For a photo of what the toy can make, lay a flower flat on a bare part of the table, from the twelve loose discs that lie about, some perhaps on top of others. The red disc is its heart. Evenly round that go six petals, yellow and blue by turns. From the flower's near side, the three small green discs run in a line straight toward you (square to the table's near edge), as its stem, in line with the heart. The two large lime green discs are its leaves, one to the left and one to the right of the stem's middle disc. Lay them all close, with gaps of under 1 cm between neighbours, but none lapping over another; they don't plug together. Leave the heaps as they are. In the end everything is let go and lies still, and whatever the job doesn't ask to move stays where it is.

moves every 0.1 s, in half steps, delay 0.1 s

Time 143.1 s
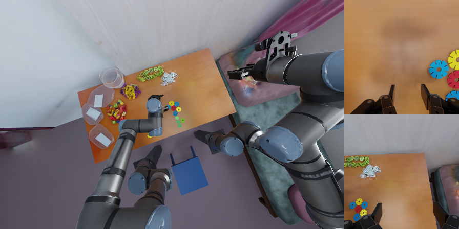C585 R572619310483587547595501532087 L473715269500600500594500535048

L384520287
L402538274
L426550289
L454548332
L477538387
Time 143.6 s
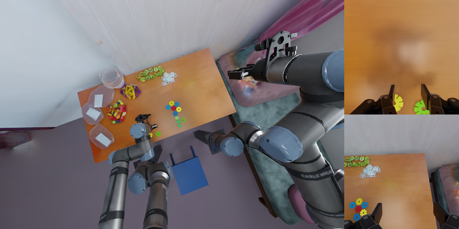C585 R572619310483587547595501532087 L455717238500600500594500535048

L490524435
L496514466
L498506484
L499502493
hold
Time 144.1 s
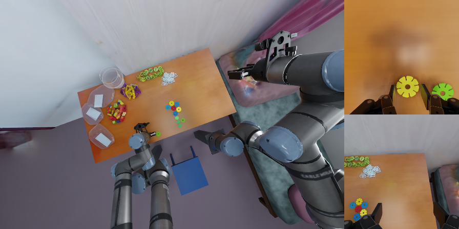C585 R572619310483587547595501532087 L453721227500600500594500535048

hold
hold
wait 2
L502506501
L502514501
L502518501
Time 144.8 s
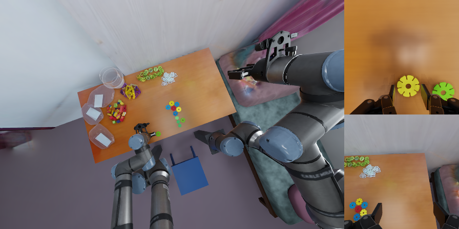C585 R572619310483587547595501532087 L453722227500600500594500535048

L502518501
L502514501
L502508501
L500506500
L500502500
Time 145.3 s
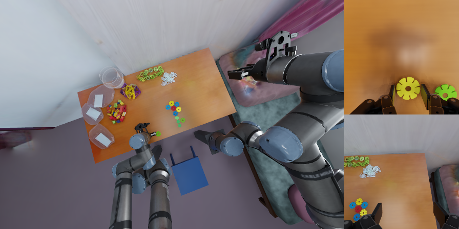C585 R572619310483587547595501532087 L453724227500600500594500535048

hold
hold
L500500500500500500489
L500500500500500500489
L500500500500500500489
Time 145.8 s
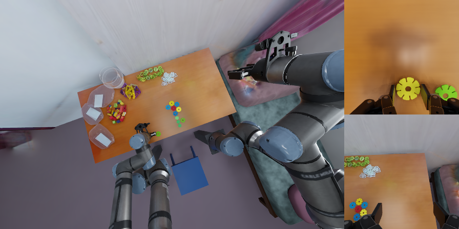C585 R572619310483587547595501532087 L453724227500600500594500535048

hold
L500500500500500500495
hold
hold
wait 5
L500476500498500499485
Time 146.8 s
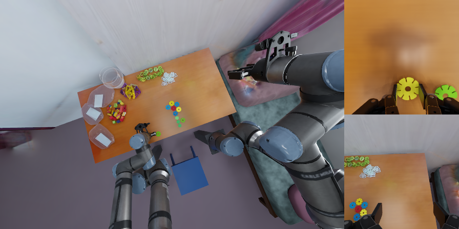C585 R572619310483587547595501532087 L453724227500600500594500535040

L500450500
L500452500
L499460502
L500474500
L499486502
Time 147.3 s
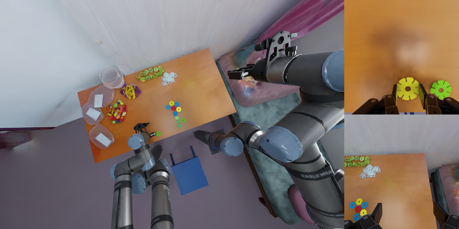C585 R572619310483587547595501532087 L453719227501600499594500535040

L499492502
L499496502
hold
hold
hold
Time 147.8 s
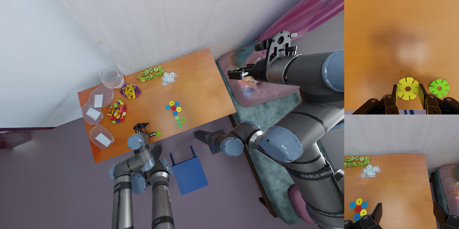C585 R572619310483587547595501532087 L453718227501600500594500535040

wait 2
L502496512
L511486541
L530476586
L559470636
L597476680
L642492709
L623502669
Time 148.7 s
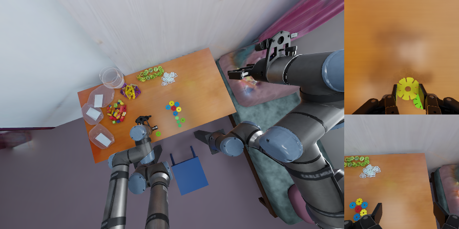C585 R572619310483587547595501532087 L459714241500600500594500535040

L655522667
L674540651
L682550637
L660550606
L617538569
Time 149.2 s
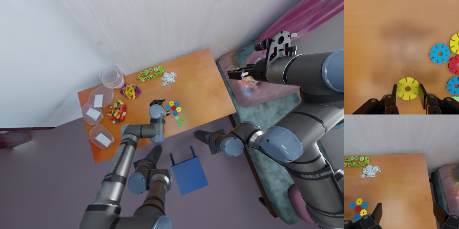C585 R572619310483587547595501532087 L482717267500600500594500535040

L572526540
L539514520
L520508510
L509504504
L504502502
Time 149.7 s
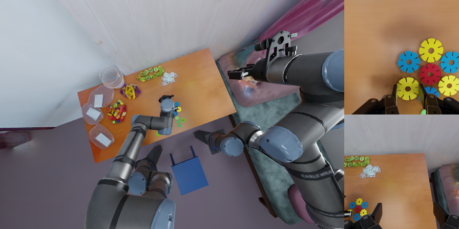C585 R572619310483587547595501532087 L494721273500600500594500535040

hold
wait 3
L498506499
L498510499
L498516499
L499516497
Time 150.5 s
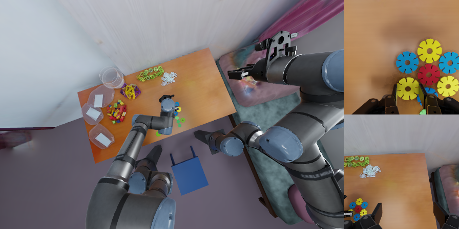C585 R572619310483587547595501532087 L494721274500600500594500535040

L499512497
L499508497
L499504497500500500514
L498502499500500500508
L498502499500500500508
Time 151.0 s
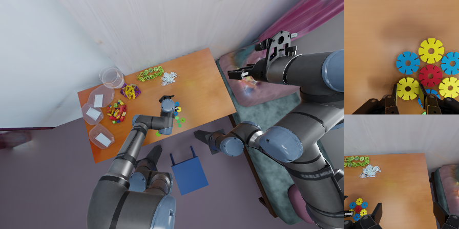C585 R572619310483587547595501532087 L494723273500600500594500535040

L500502500499500502508
L500500500499500502507
hold
hold
hold
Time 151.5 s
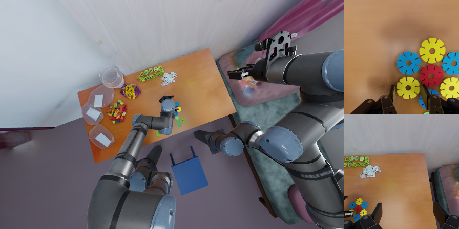C585 R572619310483587547595501532087 L494723273500600499594500535048

hold
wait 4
L500480500
L500460500
L500460500
L500468500
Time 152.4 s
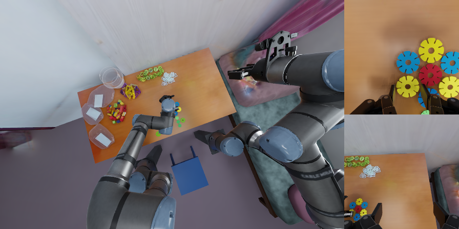C585 R572619310483587547595501532087 L494721273500600499594501535048

L500480500
L500488500
L500494500
hold
hold
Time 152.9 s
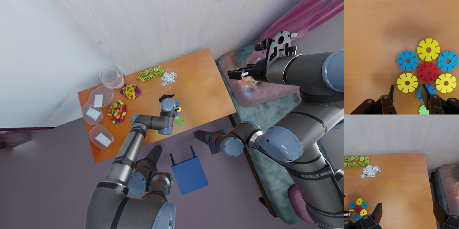C585 R572619310483587547595501532087 L494718273500600499594501535048

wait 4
L489498489
L465494460
L431490416
L402490365
L383498321
L382510292
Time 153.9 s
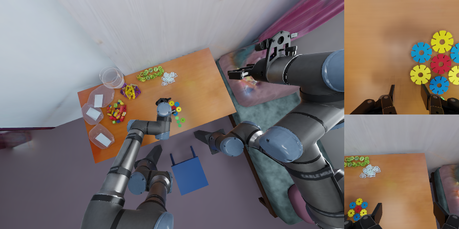C585 R572619310483587547595501532087 L487717265500600499594500535048

L396524283
L418536298
L444536341
L466528391
L481520436
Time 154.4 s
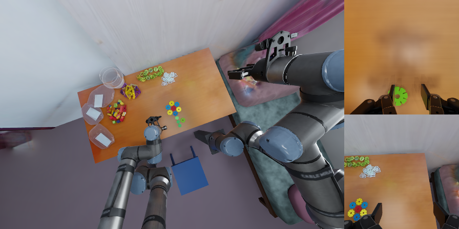C585 R572619310483587547595501532087 L472719236500600499594500535048

L490512466
L494506483
L497504492
L500502496
hold
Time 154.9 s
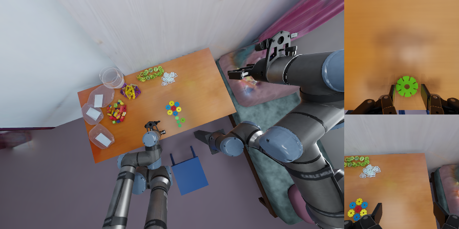C585 R572619310483587547595501532087 L470721230500600499594500535048

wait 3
L500506500
L500512500
L500518500
L500518500
L500514500
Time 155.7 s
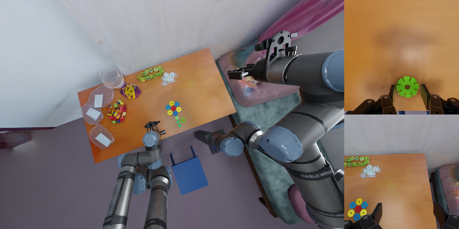C585 R572619310483587547595501532087 L470723229500600500594500535048

L500510500
L500504500
hold
hold
hold
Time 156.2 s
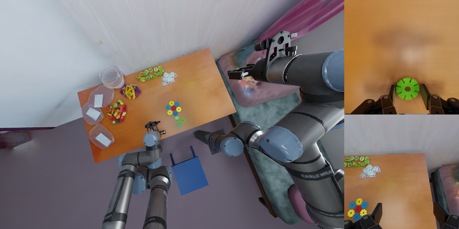C585 R572619310483587547595501532087 L470724229500600499594500535048

L500500500501500498488
L500500500501500498488
L500500500500500500488
hold
L500500500500500500494
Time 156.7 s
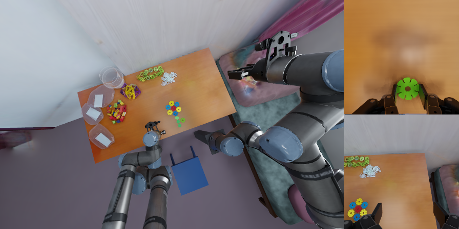C585 R572619310483587547595501532087 L470724229500600499594500535040

hold
hold
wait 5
L500474500500500500486
L500450500
L499452502
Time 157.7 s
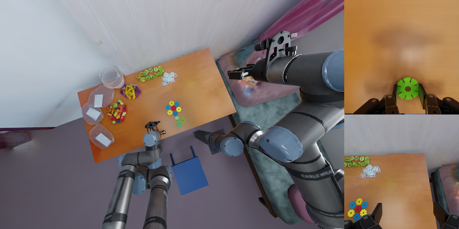C585 R572619310483587547595501532087 L470723229500600499594500535039

L499460502
L500476500
L500486500
L500494500
hold
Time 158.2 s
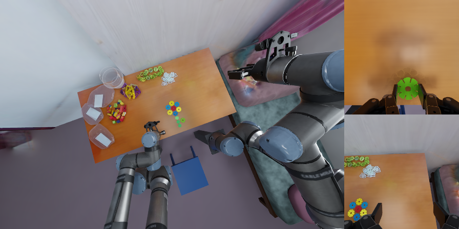C585 R572619310483587547595501532087 L470718229500600499594500535039

hold
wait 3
L508498512
L535494540
L578494579
L628500610
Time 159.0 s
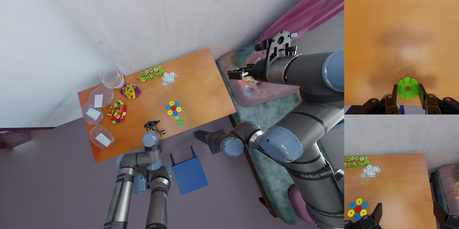C585 R572619310483587547595501532087 L472717231500600499594500535039

L671514626
L693528620
L673534594
L629528561
L581520535
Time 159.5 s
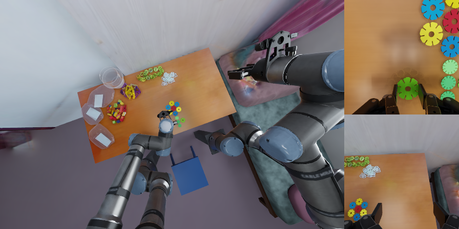C585 R572619310483587547595501532087 L494719248500600499594500535039

L545512516
L523506507
L512504503
L506502500
hold
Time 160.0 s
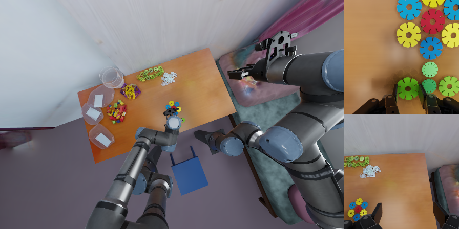C585 R572619310483587547595501532087 L502721251500600499594500535039

hold
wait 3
L498506499
L498512499
L498516499
L498516499
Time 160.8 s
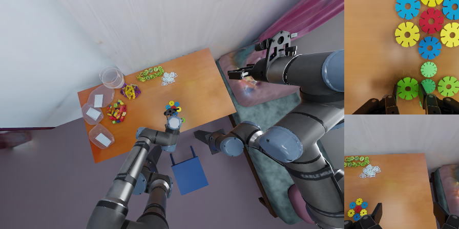C585 R572619310483587547595501532087 L502721251500600500594500535039

L498512499
L498508499
L498504499500500500514
L498504499500500500509
L498502499500500500509
